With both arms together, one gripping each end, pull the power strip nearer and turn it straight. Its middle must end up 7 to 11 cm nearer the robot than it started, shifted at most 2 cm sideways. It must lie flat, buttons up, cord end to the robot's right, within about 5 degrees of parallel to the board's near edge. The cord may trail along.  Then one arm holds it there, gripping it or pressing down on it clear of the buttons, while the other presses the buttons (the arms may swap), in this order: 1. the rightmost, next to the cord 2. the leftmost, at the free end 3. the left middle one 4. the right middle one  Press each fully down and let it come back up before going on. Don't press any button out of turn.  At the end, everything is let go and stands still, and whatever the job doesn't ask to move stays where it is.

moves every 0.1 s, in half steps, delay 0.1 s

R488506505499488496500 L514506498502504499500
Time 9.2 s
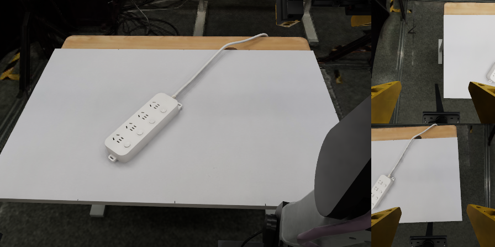C551 R552566354502588547600500496094 L375566361502588548600500496094

R477512510498476494500 L530512498504506499500
R455524521497452487500 L557522495507512499500
R438532533495434483500 L576520489511514498500
R421546540493416480500 L593528482514514495500
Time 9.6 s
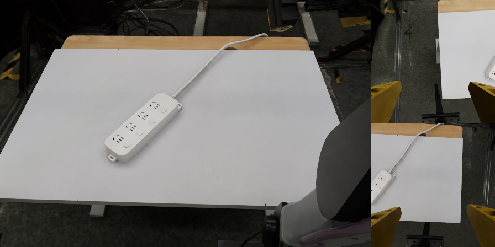C551 R548569355499589546600497509094 L382570361506588548599499488094

R411552544492406475500 L602536482513512494500
R404556545492398475500 L608544480512512492500
R401558545493394474500 L605548482512510492500
R402560543494394476500 L600550481510508494500
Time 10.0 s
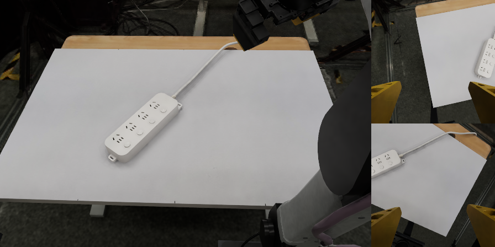C551 R534577362490592538584488553094 L402578359516584553596499473094

R403560541494392476500 L598550481512506495500
R403558541493392477500 L596552482513506494500
R404554545497392479500 L593554485513506494500
R405548546500392479500 L589556483512508495500
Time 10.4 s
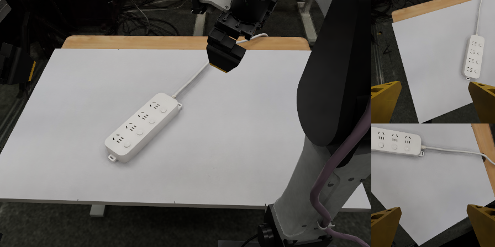C551 R519590368485596522542486589094 L422588356525579555592498461094

R407548542501390480500 L590560484512508495500
R409554542501390480500 L589570486510510496500
R414560539499390477500 L586580483509510498500
R418568535499392477500 L581584480509512498500
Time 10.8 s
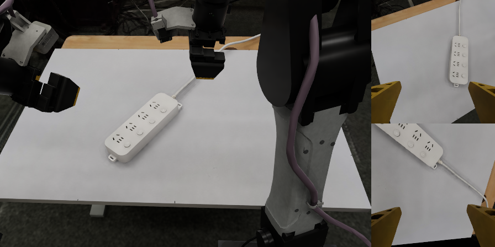C551 R504601374486599510488489599094 L440598353535573558587498450094

R421572532499390477500 L578586479510512499500
R433572524498402480500 L564588479508510501500
R442570522498412483500 L554586479507508502500
R456560517501434489500 L537576481504504502500
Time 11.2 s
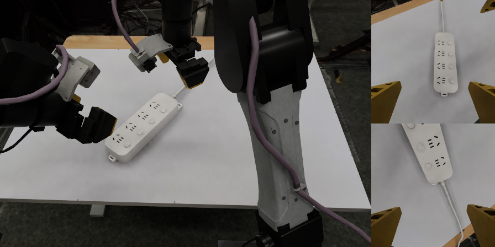C551 R492615378495600500440497580094 L454613350543569558581499441094

R465552515503448492500 L525566483504502502500
R474538513505468496500 L514550488
R480536504502480496500 L508538491
R487534498499488496500 L503524495
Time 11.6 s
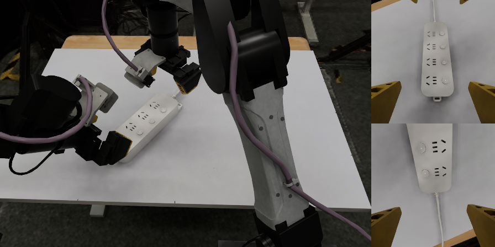C551 R487621380499600500424499564094 L459624347545568558578501438094

R489532494496492495500 L503516497
R492526494496494495500 L500508500
R492522497497494497500 L500504500
R492518497497494497500
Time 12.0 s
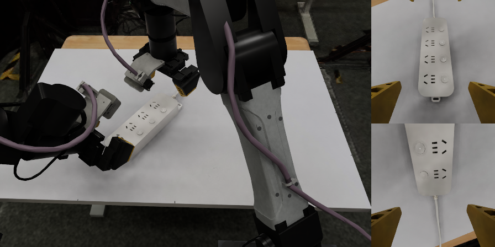C551 R487624380500600500422500563094 L460626346544568558579502438094

R493518495497496497500
R493518495
R493518495
R493516495
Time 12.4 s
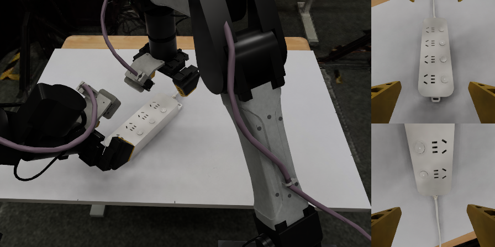C551 R487624380500600500422500563094 L460626346544568559579501439094

R493518495
R493516495
R495512497
R495512497
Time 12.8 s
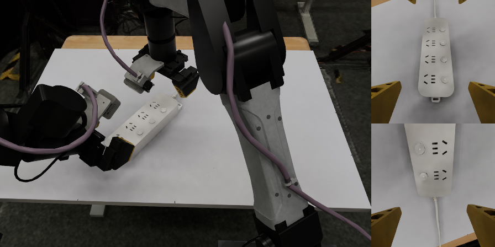C551 R487624379500600500422500562094 L460626346544568559580501440094

R495512497
R495512497
R496512498
R496512498
R496510498
R496506498
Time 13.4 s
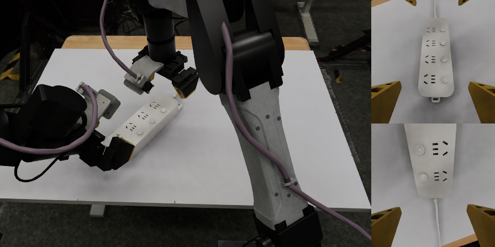C551 R486625379501600500422501562094 L460626346544568559580501440094

R496506498
R497504500
hold
hold
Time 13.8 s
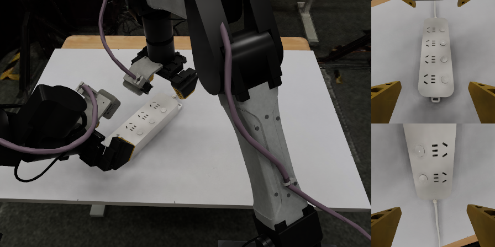C551 R486626379501600499421501562094 L460626346544568559580501440094

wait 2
R496512498500498503500 L504514505
R492524494 L508528509497502500500
R491544487 L506548510
R490556482 L505556509495504504500
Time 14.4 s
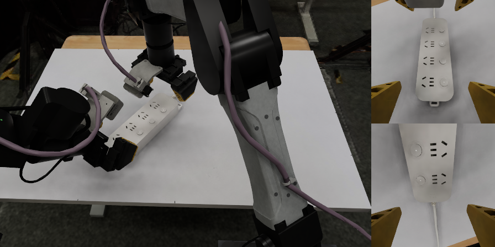C551 R485629379500600500421500561094 L461629347545567560580501440094

R491550484 L501552507495504504500
R497542487 L497544505497504503500
R498530491 L497530505
R499522493 L495522504
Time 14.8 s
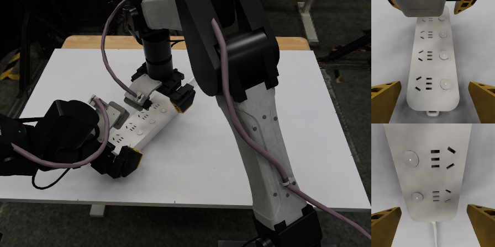C551 R484637378500600500420500560094 L462637347545567559579500439094

R498514494496504501491 L495514504497502503492
R499508496496504501492 L497508505498502501492
R497506497497504503467 L497506505498502501467
R496504498500504503470 L497506505498502501470
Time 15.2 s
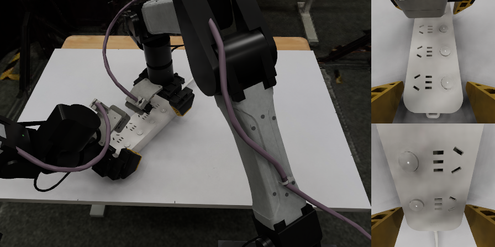C551 R485640377501600499420501560072 L462639347544568558579501439071

R496494498500504503485 L498496507499502498486
R496488501500504503491 L501488507499502498491
R496474495502510506491 L497480503502508499491
R498460491507518508491 L496470501503514497491
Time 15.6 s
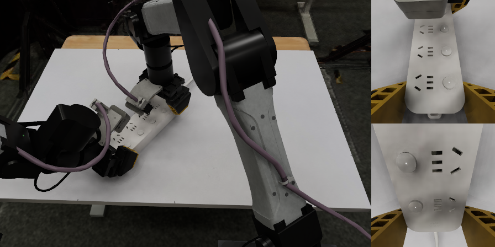C551 R485640377501600499420501560067 L462639347545568558579501439067

R503462473507530508490 L489470496505528496490
R510464460505540506490 L489470491506538495490
R514464450505550506490 L488472489506548495490
R516466443505554506490 L487472488506552495490
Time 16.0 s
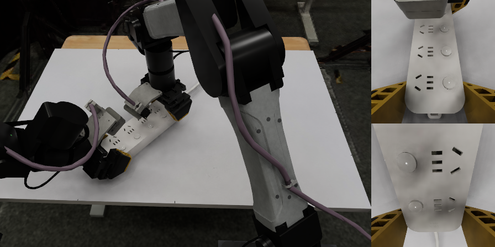C551 R486640372500600499429501570067 L459638345551568552570501429067

R517466437505558506490 L487474485506556495490
R516466433505558503490 L485478483503556495490
R514468431505560503490 L496468490506558492490
R510470430504562505490 L505456496508560488490
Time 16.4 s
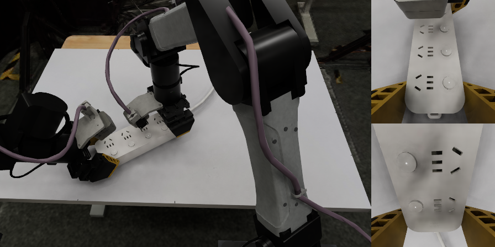C551 R489639360499600499453500588067 L456638343564569534546502411067

R506472425504562505490 L505468493504560489490
R503472425504562505490 L505478493501560492490
R500472425504562505490 L508478493502558490490
R499476421503560503490 L509480489499558490490
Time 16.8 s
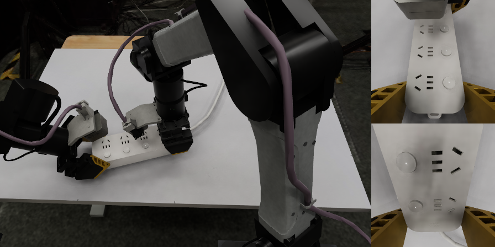C551 R491639351499600501476499597067 L454637342570569518522503403067

R494478430501554504490 L509480489498550489490
R492476446505546506490 L510478496501542486490
R491476465505534506490 L511478501501530486490
R491478478507526508490 L511478504502522487490
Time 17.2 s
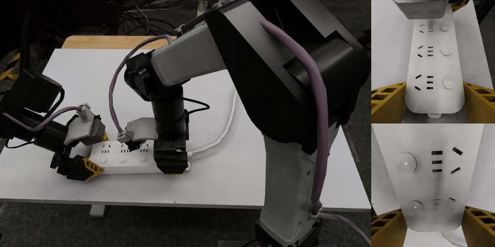C551 R491639339501600499500501600067 L454638339572569500499501400067

R494486490505518506490 L510482505501514489490
R496492493502514506490 L510486505501510489490
R502504493498512501490 L493512492493504498490
R509518486495510497490 L476538479485500510490
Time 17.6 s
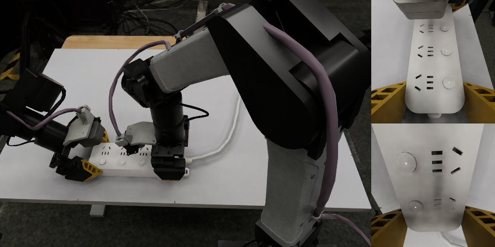C551 R491640337501600499505501600067 L454639339573569496494501400067

R509518486495510497490 L476536479485500510490
R508516488495510497490 L477534480487500509490
R508516488495510497490 L478534482487500509490
R508516488495510497490 L477534480487500509490
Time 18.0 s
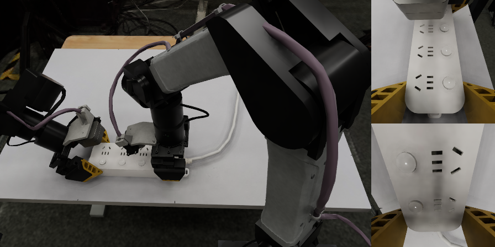C551 R491640337501600499505501600067 L454639339573568496494501400067

R508516488495510497490 L477534480487500509490
R508516488495510497490 L477534480487500509490
R508516488495510497490 L477534480487500509490
R508516488495510497490 L477534480487500509490
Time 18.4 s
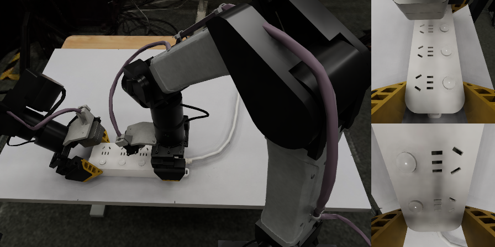C551 R491640337501600499505501600067 L454639339573568496494501400067

R508516488495510497490 L477534480487500509490
R508516488495510497490 L477534480487500509490
R509516486495510497490 L477534480487500509490
R508516488495510497490 L477534480487500509490
